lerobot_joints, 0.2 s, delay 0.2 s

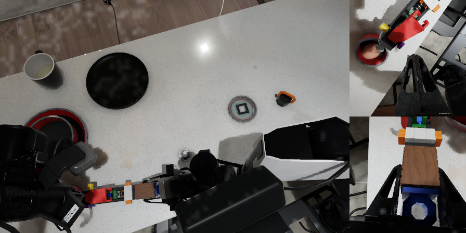R joints 61 120 -39 -67 6 -20, 227 103 92, 28 89 -35, 95 -30 0, 36. L joints -26 93 -105 85 -2 37, 262 222 225, -7 -19 -98, -88 -45 15, 0. Camera 186 51 718, 29 -13 -95, -41 -91 0
{"right_j1.pos": 60.7, "right_j2.pos": 119.8, "right_j3.pos": -39.4, "right_j4.pos": -67.4, "right_j5.pos": 6.3, "right_j6.pos": -19.5, "right_grip.pos": 36, "left_j1.pos": -26.0, "left_j2.pos": 92.6, "left_j3.pos": -105.1, "left_j4.pos": 84.5, "left_j5.pos": -1.8, "left_j6.pos": 37.2, "left_grip.pos": 0}

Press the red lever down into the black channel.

{"right_j1.pos": 60.1, "right_j2.pos": 123.5, "right_j3.pos": -39.7, "right_j4.pos": -70.7, "right_j5.pos": 7.1, "right_j6.pos": -19.8, "right_grip.pos": 0, "left_j1.pos": -24.2, "left_j2.pos": 91.6, "left_j3.pos": -99.5, "left_j4.pos": 79.8, "left_j5.pos": -2.9, "left_j6.pos": 38.5, "left_grip.pos": 0}
